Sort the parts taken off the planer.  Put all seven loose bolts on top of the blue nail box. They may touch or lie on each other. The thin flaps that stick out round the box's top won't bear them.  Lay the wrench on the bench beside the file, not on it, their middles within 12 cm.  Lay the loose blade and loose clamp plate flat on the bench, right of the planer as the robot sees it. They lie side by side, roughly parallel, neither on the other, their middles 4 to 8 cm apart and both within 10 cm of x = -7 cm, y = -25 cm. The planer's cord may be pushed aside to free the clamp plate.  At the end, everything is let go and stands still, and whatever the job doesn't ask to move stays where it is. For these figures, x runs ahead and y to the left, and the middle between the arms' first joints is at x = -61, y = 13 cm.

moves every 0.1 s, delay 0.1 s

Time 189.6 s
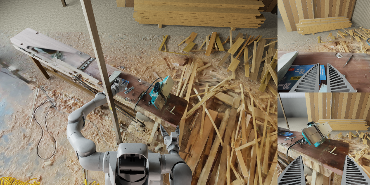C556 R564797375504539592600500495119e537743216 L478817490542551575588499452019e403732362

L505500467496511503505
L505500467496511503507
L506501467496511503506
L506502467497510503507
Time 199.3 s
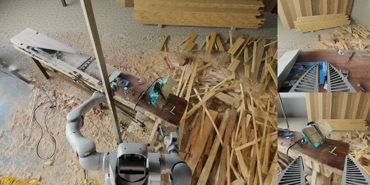C556 R564797375504539592600500495119e537743216 L475818491546554571584499446024e404730363

L510499480497516503506
L511501479497517503508
L512500480497517503506
L514501481498517503508
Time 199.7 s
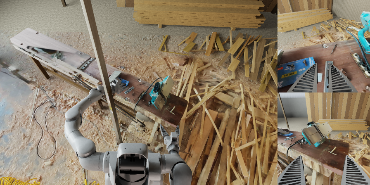C556 R564797375504539592600500495119e537743216 L480820481559559555568500427033e404726364

L517500482498517503506
L510499490499510502500
L509498493500508501500
L510502488499510502500
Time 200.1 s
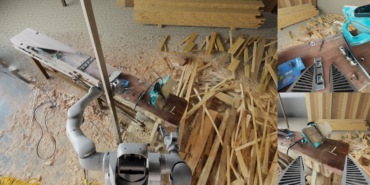C556 R564797375504539592600500495119e537743216 L484822473566563541552500415038e409725367

L510502489499510502500
L508499494500507501500
L506500495500504501500
L505501495
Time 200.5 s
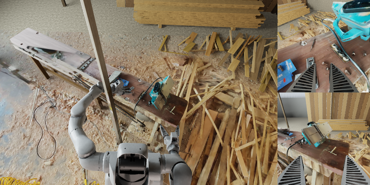C556 R564797375504539592600500495119e537743216 L487823469568564534545500410038e411725368

L505501494500502500500
L502503496
L502503496500502500500
L503503496
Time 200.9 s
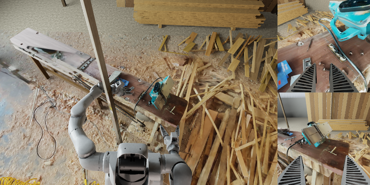C556 R564797375504539592600500495119e537743216 L489823468569564533543500410038e411725368

L503502496500502501500
L503503495
L502500498
hold
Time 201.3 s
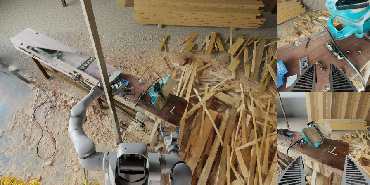C556 R564797375504539592600500495119e537743216 L490824466569565531541500409038e412725368

L498500501
L498500501
L499499501
L499499502
L498500502
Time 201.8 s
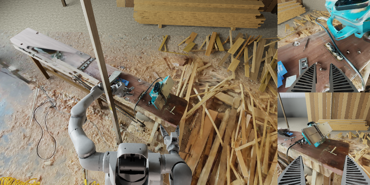C556 R564797375504539592600500495119e537743216 L490824466570565531541500409038e412725368

L498500502
hold
hold
L502505501
L503510501
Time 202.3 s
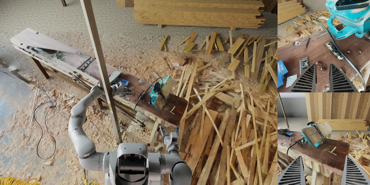C556 R564797375504539592600500495119e537743216 L490825467569565532541501409038e412726369

L505512500
L504509500
L504507499
L503506500
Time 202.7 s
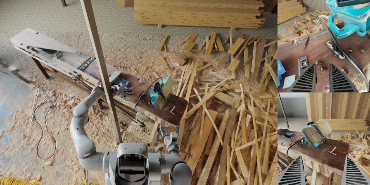C556 R564797375504539592600500495119e537743216 L491828467569565532541501409038e415727369

L503506500
L503506500
L503506499
L503506500
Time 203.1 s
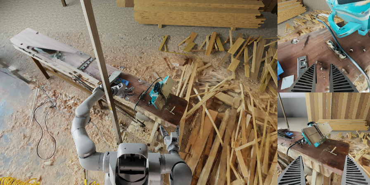C556 R564797375504539592600500495119e537743216 L492830467569565532541501409038e417729370

L502504500
L502501499
hold
L501500499499500500462
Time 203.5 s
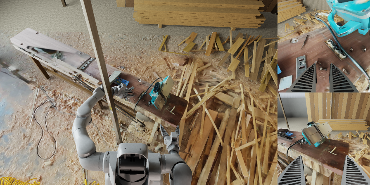C556 R564797375504539592600500495119e537743216 L493831467569565531541501409038e419730370

L499500500499500500462
L499500500500500500482
L500501500500500500483
L500500500500500500483
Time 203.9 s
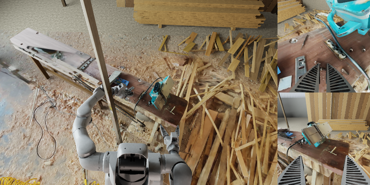C556 R564797375504539592600500495119e537743216 L492831467569565531541500409017e419729370

L500500500500500500483
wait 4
L498489501500499499490
L497478503500498499490
L488473514501491498490
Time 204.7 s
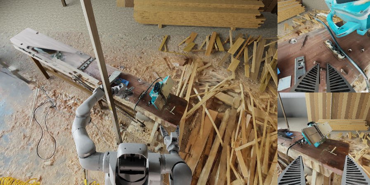C556 R564797375504539592600500495119e537743216 L492828467569565531541500409017e415728369

L481475523502485497490
L476484524502482497490
L476489524502481496490
L476495522502482496490
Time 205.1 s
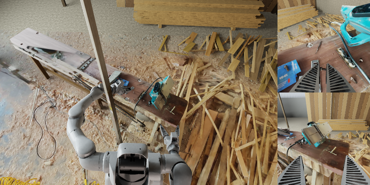C556 R564797375504539592600500495119e537743216 L485820477563560549561501421017e407726366

L476497521502482497490
L477498521502481497490
L478499521502482497490
L478502521503482497490
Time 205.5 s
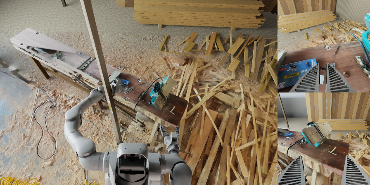C556 R564797375504539592600500495119e537743216 L476818487550556567580501440017e403729363

L479501522504482497490
L482502522504482497490
L484502521503483497490
L491502513502490498490
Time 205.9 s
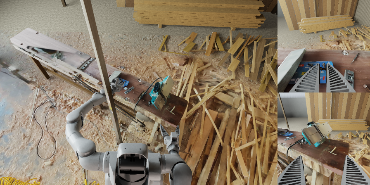C556 R564797375504539592600500495119e537743216 L467819497532550580593501462017e404733362

L492503511502492499490
L489504513502490499490
L491505512502490498490
L493504510502492498490
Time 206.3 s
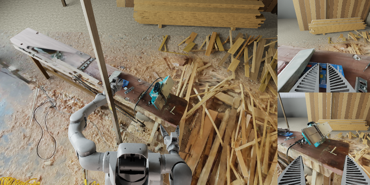C556 R564797375504539592600500495119e537743216 L463821502523548585596501474017e408736363

L497502506501496499490
L499503503
L498505503500498499490
L499506502
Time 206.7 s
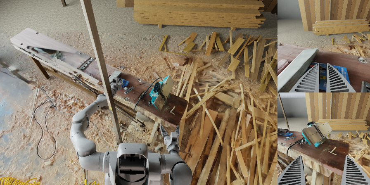C556 R564797375504539592600500495119e537743216 L462822503520547586597501478017e410738364

L500505501
L499505502
L499505502500499500490
L500505501
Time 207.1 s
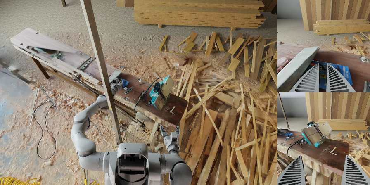C556 R564797375504539592600500495119e537743216 L461825504519547586598500479017e412739364

L500503501
L499502501
hold
hold
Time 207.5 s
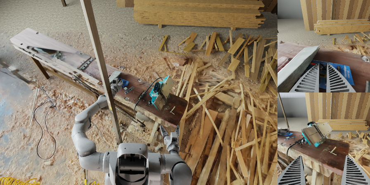C556 R564797375504539592600500495119e537743216 L461825504518547586598500479017e413740364

hold
L501500500501500499514
L501500500501500499511
L500501499500500500510
hold
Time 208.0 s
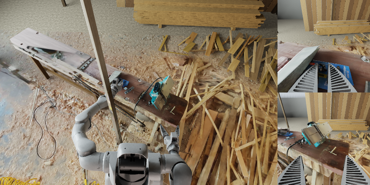C556 R564797375504539592600500495119e537743216 L462825504519546587598500479026e413740364

hold
hold
L501489498499501500500
L503478497499502500500
L510477491498509501500
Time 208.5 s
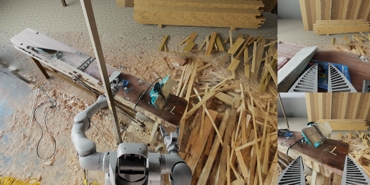C556 R564797375504539592600500495119e537743216 L463822503520547586597500477026e410738364

L516482484496515501500
L517490480496517502500
L517493481496517502500
L519497480496518502506
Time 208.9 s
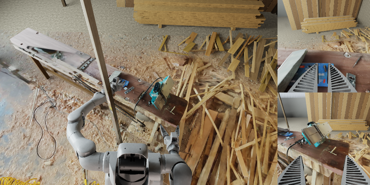C556 R564797375504539592600500495119e537743216 L472818493541553574587500452027e404731363

L519497481496518502506
L517499481496517503507
L518500482497517503505
L522501482497518503506
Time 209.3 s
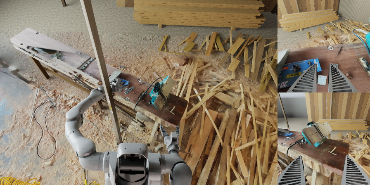C556 R564797375504539592600500495119e537743216 L479819485555558560574500433034e405727364

L522502482497518503505
L515497492499510501500
L513498493500508501500
L515502489499510502500
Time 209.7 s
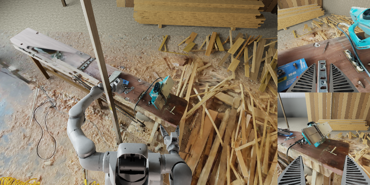C556 R564797375504539592600500495119e537743216 L485821478562562547561500420038e409725367

L515502490499510502500
L512499494500507501500
L509500496500505500500
L508501496500504500500
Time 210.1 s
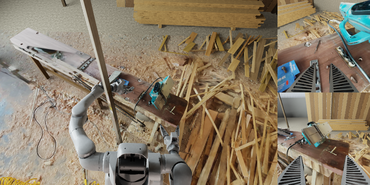C556 R564797375504539592600500495119e537743216 L489823475566564540552500414038e413725369

L507502496
L507501496500502500500
L505502496
L505502496500502500500
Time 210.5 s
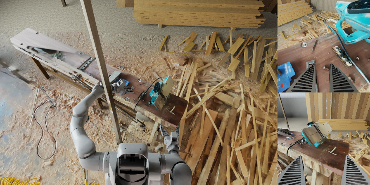C556 R564797375504539592600500495119e537743216 L491823473566565538549500413038e414725369

L505502496
L505502496500502500500
L504502498
L502500499
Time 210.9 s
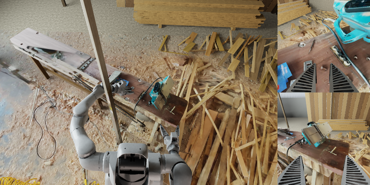C556 R564797375504539592600500495119e537743216 L492824472567565536548500412038e415725370

hold
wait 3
L503506501
L505511502
L506512501
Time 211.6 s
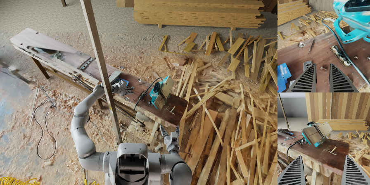C556 R564797375504539592600500495119e537743216 L493826472567565536548500412038e417726370

L505508500
L504507500
L503507501
L503506501
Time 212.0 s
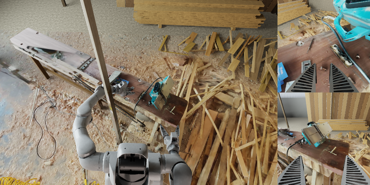C556 R564797375504539592600500495119e537743216 L494829473567565536547500412038e420728371

L504506501
L504506500
L504506500
L502504500
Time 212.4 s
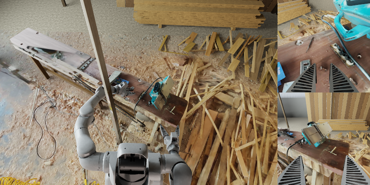C556 R564797375504539592600500495119e537743216 L495831473567565536547500412038e423730371

L502501500
hold
L501500500500500500462
L501500500500500500462
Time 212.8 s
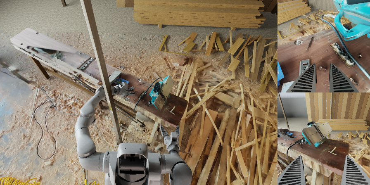C556 R564797375504539592600500495119e537743216 L495831473567565536547500412018e424730371

L501500500500500500482
L500500500500500500482
L500500500500500500482
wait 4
L499488501
L498476503500499500490
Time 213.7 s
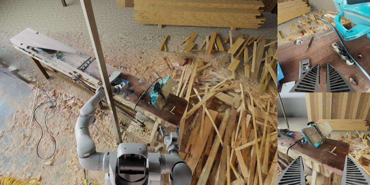C556 R564797375504539592600500495119e537743216 L496829472567565536547500412018e421729370

L487472514501492498490
L479474522503488496490
L473483523503486495490
L472490523503485495490
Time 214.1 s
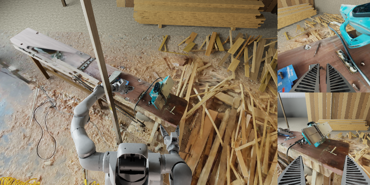C556 R564797375504539592600500495119e537743216 L489820481564559549560501420018e413727368

L471496523503484495490
L472497523504484495490
L473499523504484496490
L475500522504485496490
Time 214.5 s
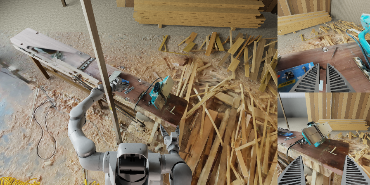C556 R564797375504539592600500495119e537743216 L479819490556554564575501434018e408729366

L485500514503491497490
L488503510502493498490
L486503514503491498490
L488504513503492497490
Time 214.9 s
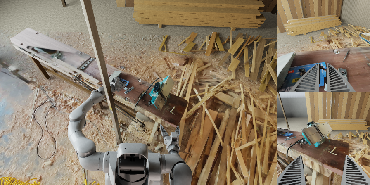C556 R564797375504539592600500495119e537743216 L472820496548549573583501445018e408733365

L491505510502494497490
L494502506501496499490
L497503503
L499505503
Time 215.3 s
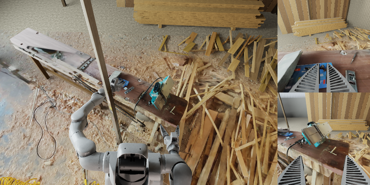C556 R564797375504539592600500495119e537743216 L470822498545547576586501449018e409736364

L499506502500499499490
L500505501
L499505502501499499490
L500504502
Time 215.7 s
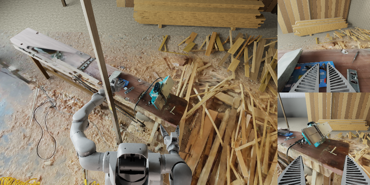C556 R564797375504539592600500495119e537743216 L470824499544547576586500450018e411737365

L501505501
L500503501
hold
hold
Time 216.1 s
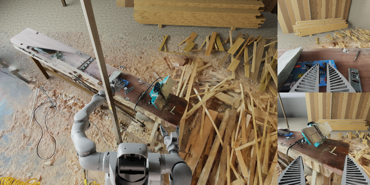C556 R564797375504539592600500495119e537743216 L470826499544546577586500450018e413738365

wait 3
L500499501500499500514
L500499501500499500511
L500500500500500500510
hold
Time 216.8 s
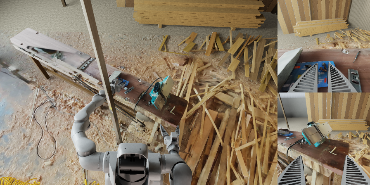C556 R564797375504539592600500495119e537743216 L470826499544546577587500450027e412738365

hold
hold
L500489498
L502479496499502500500
L505478488498508501500
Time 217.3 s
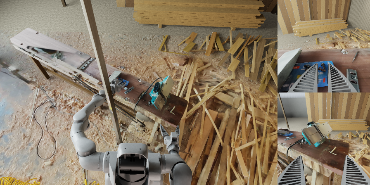C556 R564797375504539592600500495119e537743216 L471822498546547576586500448027e410736364

L510482479497513502500
L511491473496516503500
L512494472496517503500
L512498473497516504505
